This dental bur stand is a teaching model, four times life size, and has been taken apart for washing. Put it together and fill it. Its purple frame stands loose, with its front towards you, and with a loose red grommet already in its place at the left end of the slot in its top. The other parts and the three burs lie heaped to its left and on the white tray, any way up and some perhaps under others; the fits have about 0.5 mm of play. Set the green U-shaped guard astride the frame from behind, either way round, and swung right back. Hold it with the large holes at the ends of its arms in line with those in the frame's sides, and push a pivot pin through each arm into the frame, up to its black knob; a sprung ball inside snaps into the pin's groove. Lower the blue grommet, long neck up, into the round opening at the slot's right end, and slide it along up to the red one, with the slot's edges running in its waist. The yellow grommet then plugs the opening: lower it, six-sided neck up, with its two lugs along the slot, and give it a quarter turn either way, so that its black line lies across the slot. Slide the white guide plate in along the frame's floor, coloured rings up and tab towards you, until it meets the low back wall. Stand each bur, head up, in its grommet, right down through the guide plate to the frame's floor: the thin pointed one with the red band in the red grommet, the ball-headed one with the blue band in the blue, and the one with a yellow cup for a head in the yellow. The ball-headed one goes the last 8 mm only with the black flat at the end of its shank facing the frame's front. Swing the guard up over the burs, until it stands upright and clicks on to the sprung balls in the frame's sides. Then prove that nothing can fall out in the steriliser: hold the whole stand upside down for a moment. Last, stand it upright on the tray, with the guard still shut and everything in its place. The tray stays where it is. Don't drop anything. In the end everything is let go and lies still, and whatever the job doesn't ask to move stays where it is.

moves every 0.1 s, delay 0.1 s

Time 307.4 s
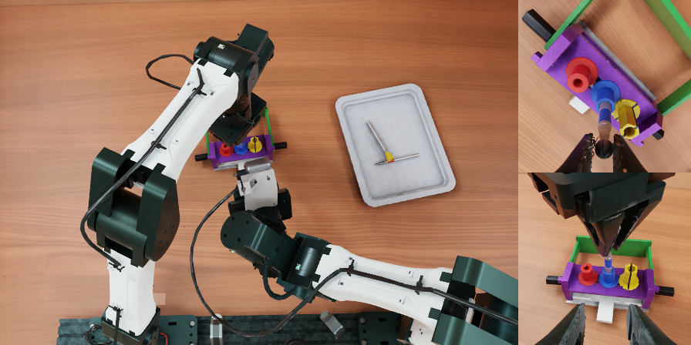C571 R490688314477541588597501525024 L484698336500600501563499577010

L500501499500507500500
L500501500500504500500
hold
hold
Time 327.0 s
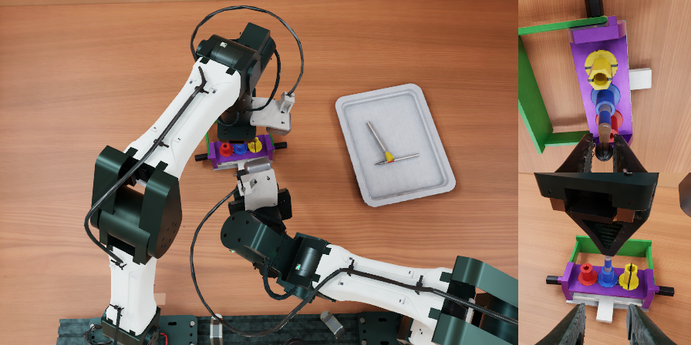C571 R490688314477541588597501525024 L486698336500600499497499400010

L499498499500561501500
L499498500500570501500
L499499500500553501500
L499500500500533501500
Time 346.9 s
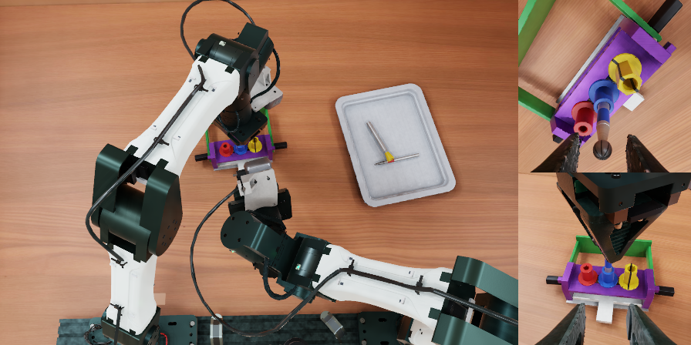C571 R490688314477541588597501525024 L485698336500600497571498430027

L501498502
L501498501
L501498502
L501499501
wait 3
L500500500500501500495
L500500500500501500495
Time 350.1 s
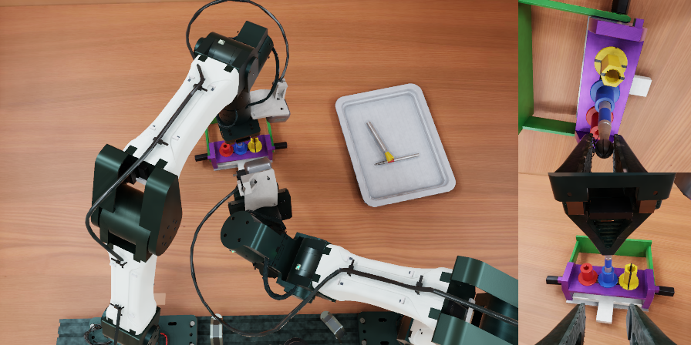C571 R490688314477541588597501525024 L486698336500600497521497402010

L501498500501579499500
L501498500501579499500
L501500500501558499500
L501501500500536499500
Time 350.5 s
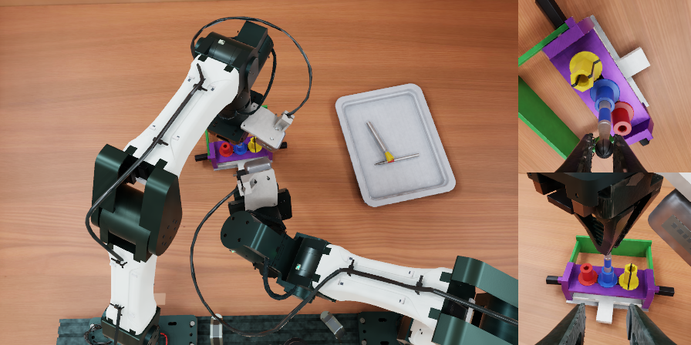C571 R490688314477541588597501525024 L485698335500600497444498417010

L501501499500518500500
L501501499500509500500
L501501499500505500500
hold
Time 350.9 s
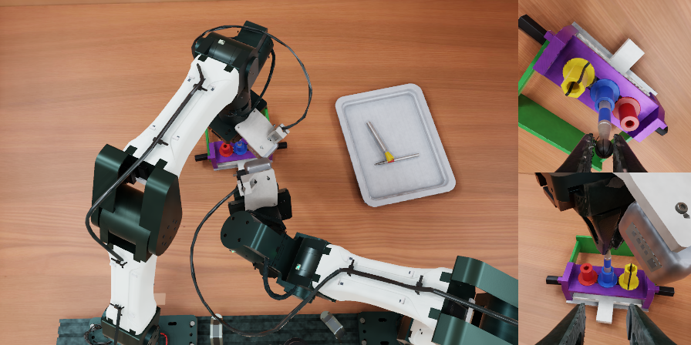C571 R490688314477541588597501525024 L485698335500600497433498426010

hold
hold
hold
hold
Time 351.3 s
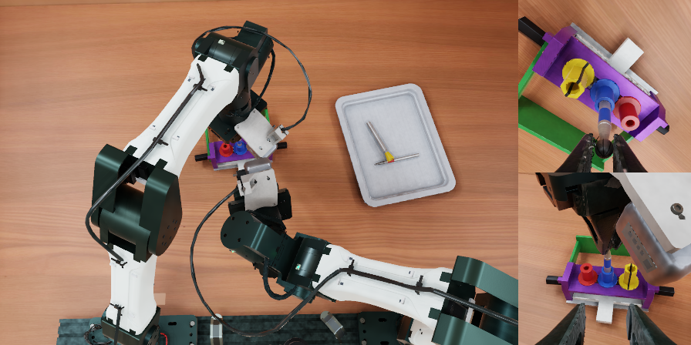C571 R490688314477541588597501525024 L485698335500600497431498428010

L500501499500499500517
L499501499499499500517
L499501499499499500510
hold
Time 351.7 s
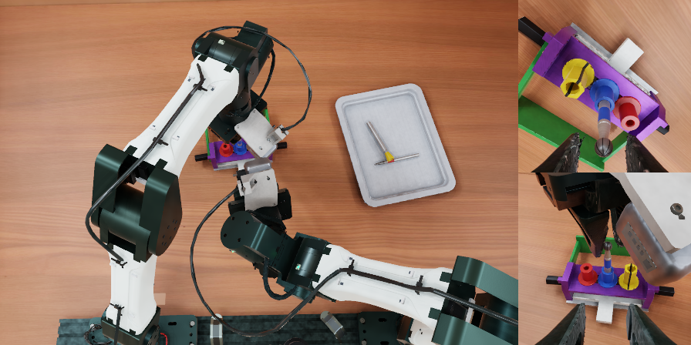C571 R490688314477541588597501525024 L485698335500600497431498428027

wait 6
L501501500500500500495
L501501500500500500495
L500501499500500500495
L500501499500500500495
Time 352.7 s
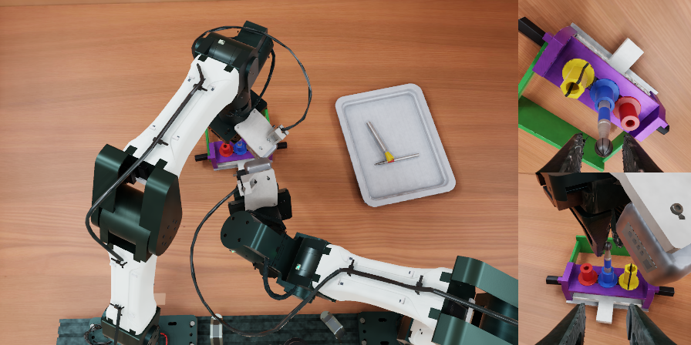C571 R490688314477541588597501525024 L485698335500600497431498428022

L499501499499500500495
L500500499500500500495
L500500500500500500495
L500500500500500500495
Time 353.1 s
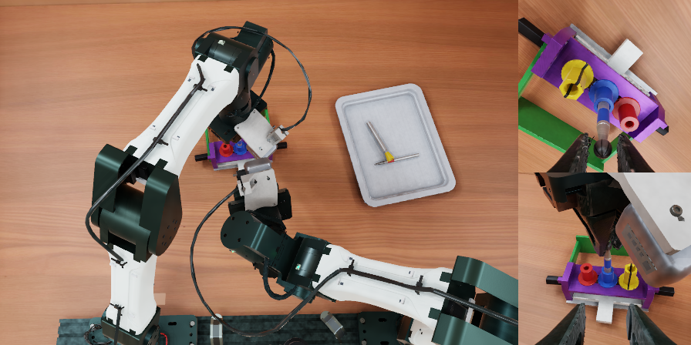C571 R490688314477541588597501525024 L485698335500600497431498428015

L500500500500500500495
L500500500500500500495
L500500500500500500495
L500500500500500500495
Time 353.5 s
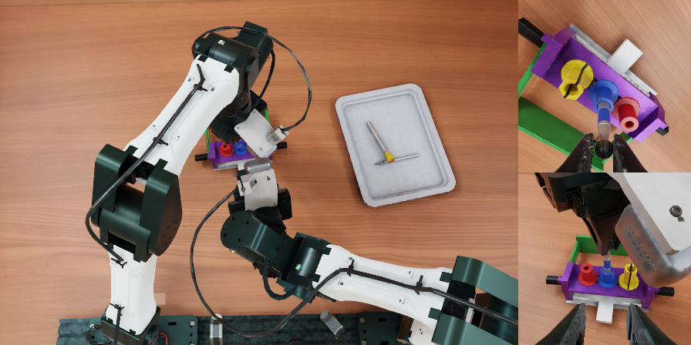C571 R490688314477541588597501525024 L485698335500600497431498428010

L500500500500500500495
L500500500500500500508
hold
hold
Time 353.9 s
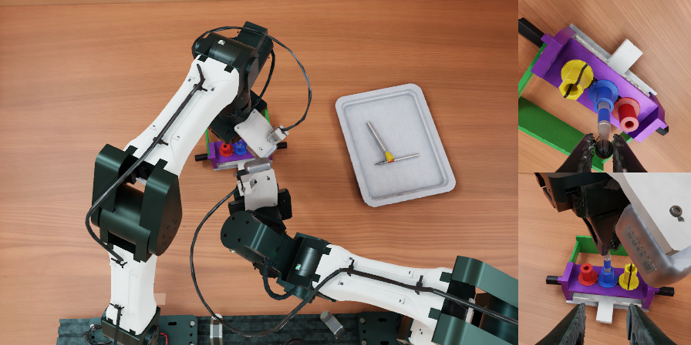C571 R490688314477541588597501525024 L485698335500600497431498428010

hold
L500498500
L500497500
L500497501500478500500
L501497502501456500500
L501497501500439501500
L501497501500430501500
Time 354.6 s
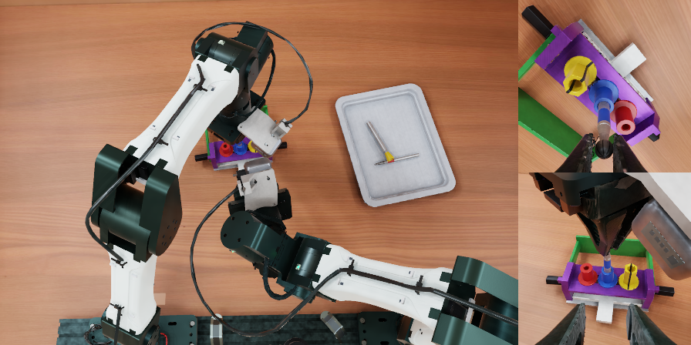C571 R490688314477541588597501525024 L485698335500600497449497414010

L501499502501447501500
L501500502501467500500
L500500502501484500500
L499500500500492500500
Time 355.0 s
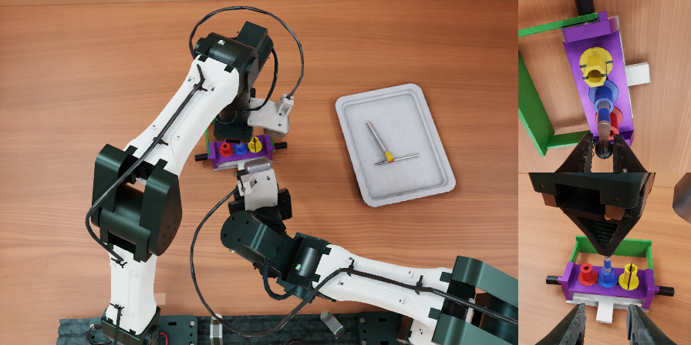C571 R490688314477541588597501525024 L486698335500600497495497400010

L499500500500496500500
hold
hold
hold
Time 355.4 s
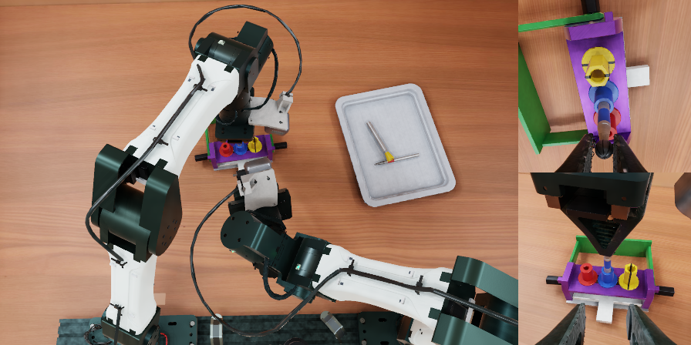C571 R490688314477541588597501525024 L486698335500600497499497400010

L500500500500500500517
L500500500500500500517
L500499501500500500510
hold
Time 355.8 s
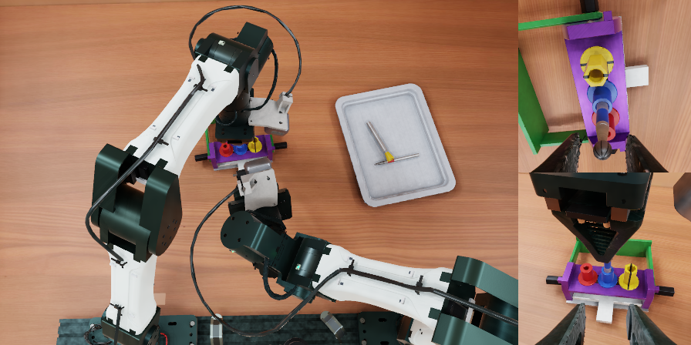C571 R490688314477541588597501525024 L485698335500600496500496400027

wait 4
L501499502
L501499502
L501499502
L501499502
L501499502
hold
hold
hold
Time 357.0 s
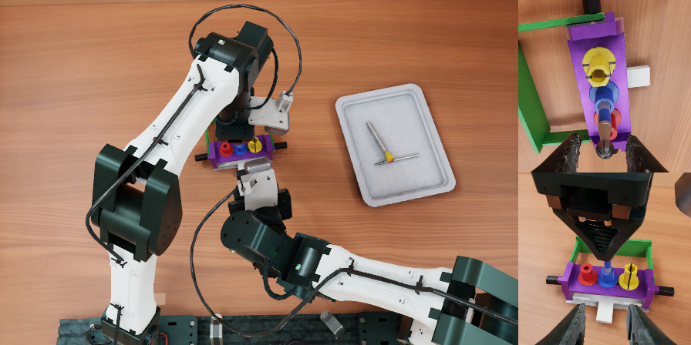C571 R490688314477541588597501525024 L486698336500600497500497400027

hold
R499500494499494491476
R498500489498489483476
R495500487497481474493
R490495487498475470500
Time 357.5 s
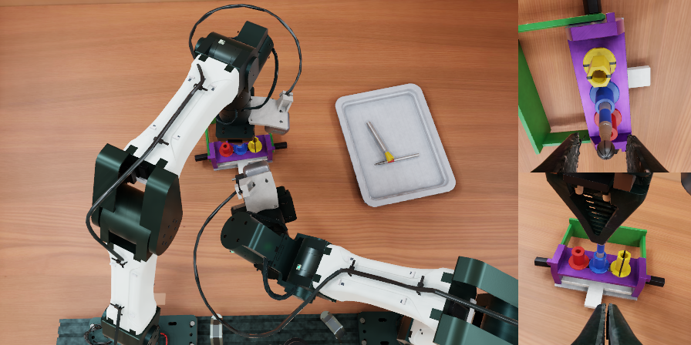C571 R492692312479548585595488530000 L486698336500600497500497400027

R485498491498470467500
R485505493498468465500
R485513498497467463500
R487521502496467461500
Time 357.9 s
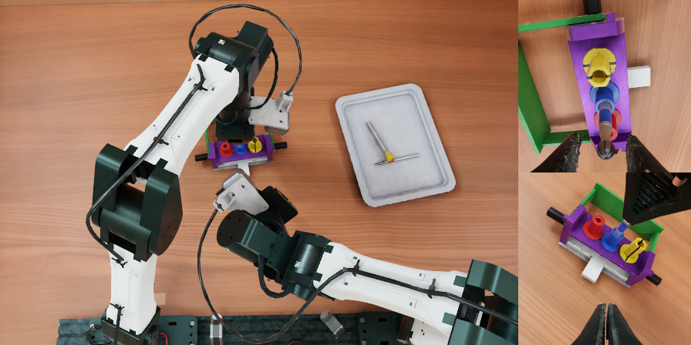C571 R491694308477560577574459554000 L486698336500600497500497400027

R489530509496467459500
R489535512496467459500
R489537516496468461500
R491538519496469463500
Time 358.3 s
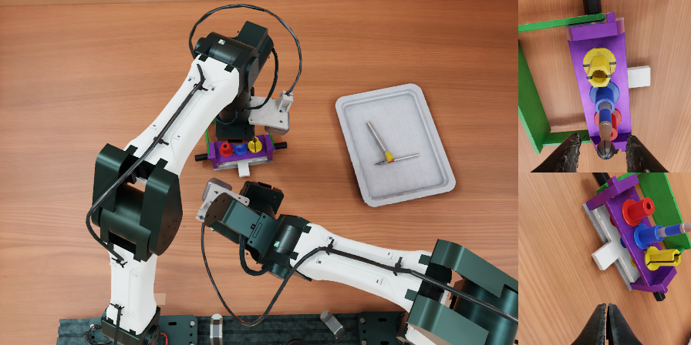C571 R489705311483572567532440573000 L486698336500600497500497400027

R492535520497474471500
R492532520497479477500
R493526517498486486500
R492521516499491493500
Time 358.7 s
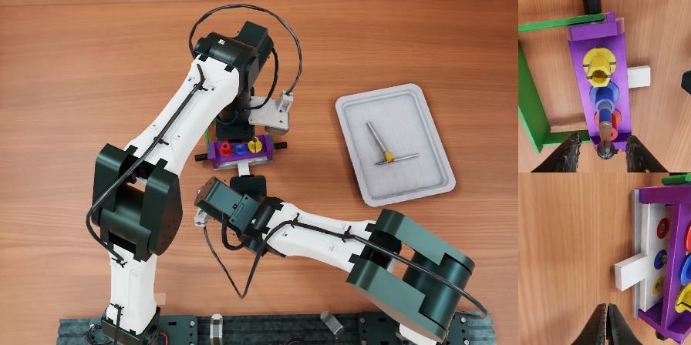C571 R488717316492579561494439579000 L486698336500600497500497400027

R494512511500495498500
R495506507499497499500
R495502504
R495501504
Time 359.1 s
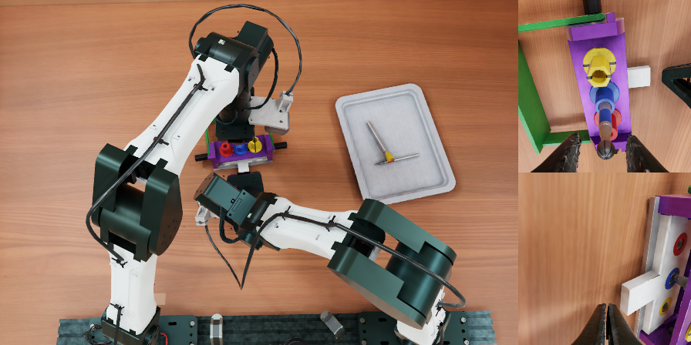C571 R487721319492579561488439578000 L486698336500600497500497400027

R497502504
R497503503
R498503502
R499501501
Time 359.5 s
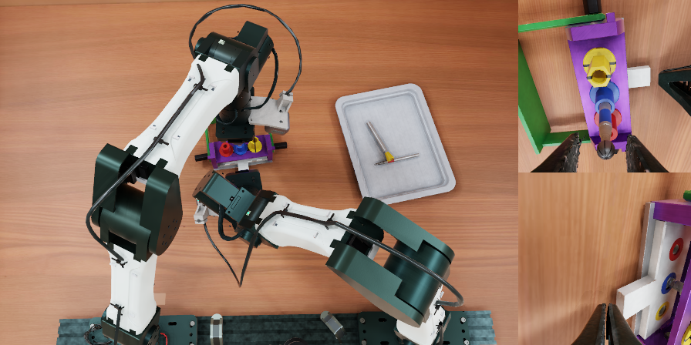C571 R487721320492579560488439578000 L486698336500600497500497400027

hold
hold
hold
hold
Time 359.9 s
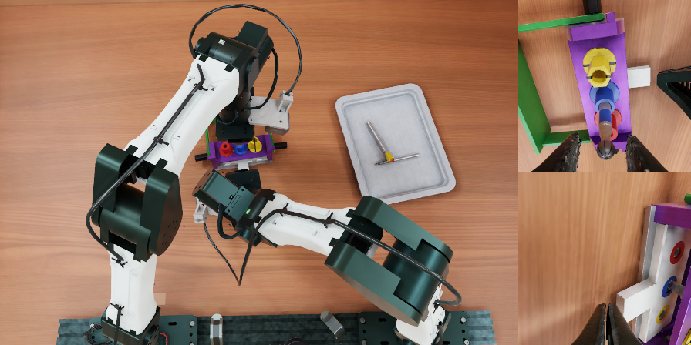C571 R486721320492580560487440579000 L486698336500600497500497400027

hold
R502502501
R504503503
R504503503
R503503503
R502503503
R501503504
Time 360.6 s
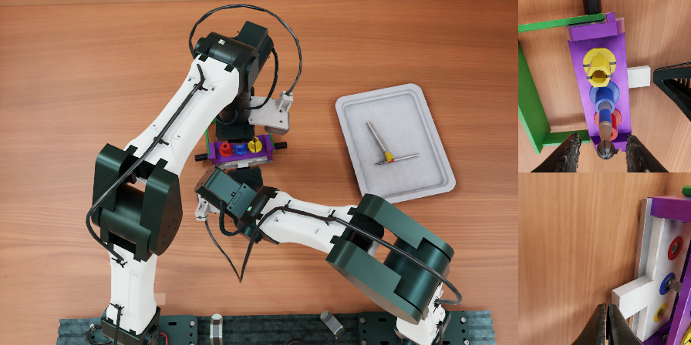C571 R487721321492580560488440579000 L486698336500600497500497400027

R500503505
R498501504
R497500503
R497499502
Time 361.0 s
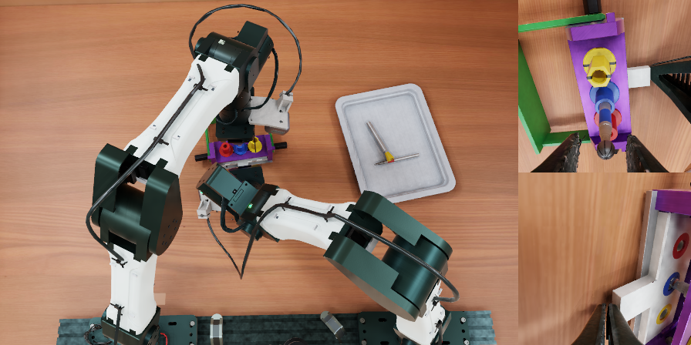C571 R488722322493580559487440579000 L486698336500600497500497400027

R497499502
R498500502
R498500502
hold
hold
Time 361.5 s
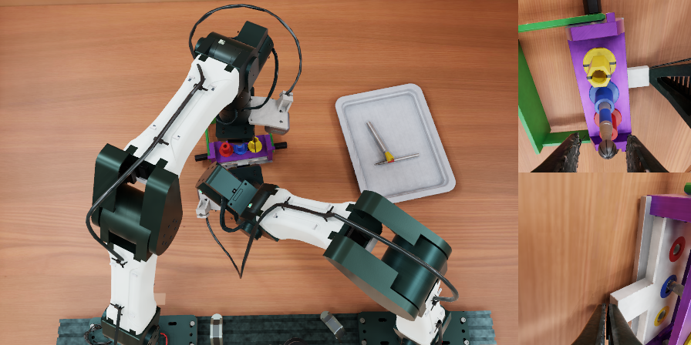C571 R487722323492580560487440579000 L486698336500600497500497400027

hold
hold
hold
R500500501
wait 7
L500500500501500500495
L500500500501500500495
L499500499500500500495
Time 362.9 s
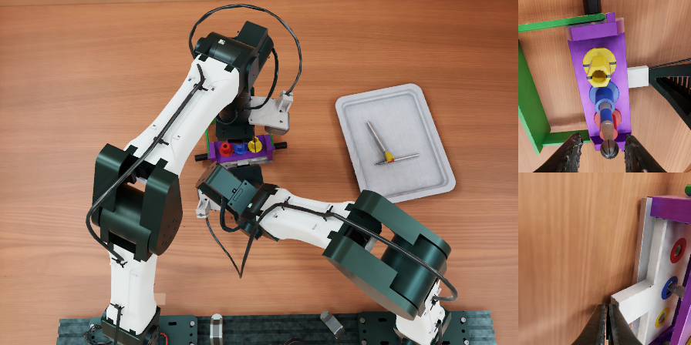C571 R487722323492580559487440579000 L486698336500600497500497400024

L499500499500500500495
L499500499500500500495
L499500499500500500495
L499500499500500500495
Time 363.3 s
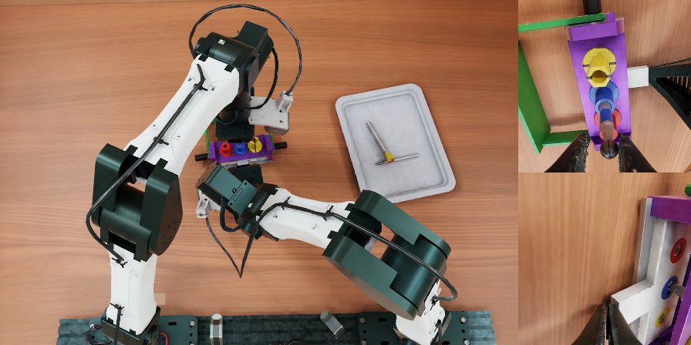C571 R487722323492580559487440579000 L486698336500600497500497400017

L499500499500500500495
L499500499500500500495
L499500499500500500495
L499500499500500500495
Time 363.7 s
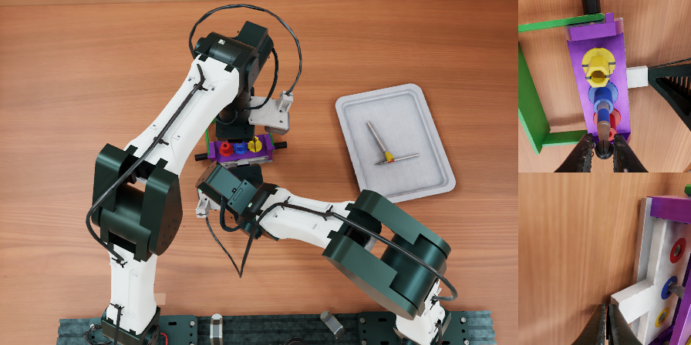C571 R487722323492580560487440579000 L486698336500600497500497400010

L499500499500500500495
L499500499500500500495
L499500499500500500508
hold
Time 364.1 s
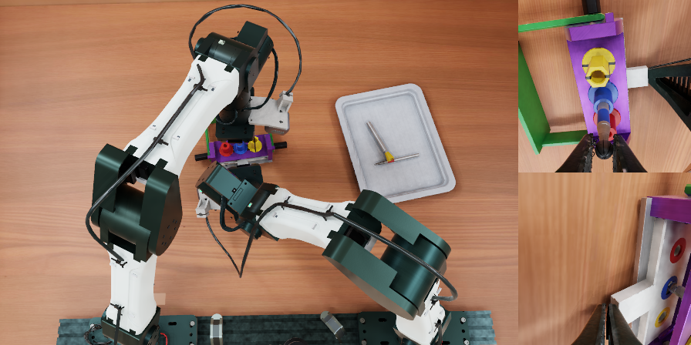C571 R487722323492580560487440579000 L486698336500600497500497400010

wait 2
L500499498
L500498498
L500498498500521500500
L500498498500543500500
L500498498500561500500
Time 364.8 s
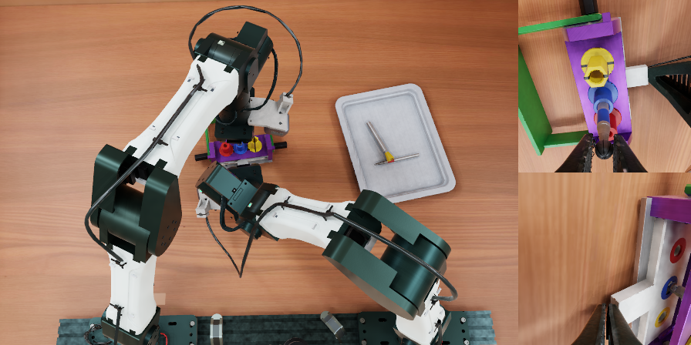C571 R487722323492580560487440579000 L486698335500600497492497400010

L500498499500570500500
L500498499500553500500
L501498500501534500500
L501499500501518500500
